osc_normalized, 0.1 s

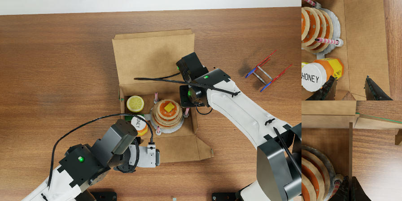R 329 -103 85, 26 0 -97, 6 -100 2, 2. L 157 70 125, 30 -43 -85, -94 3 -34, 34. Camera 17 12 867, 36 3 -93, 0 -100 -3

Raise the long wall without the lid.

[0.000, 0.000, 0.000, 0.000, 0.000, 0.000, 1.00, -0.055, -0.035, -0.057, 0.039, -0.029, 0.007, 0.28]
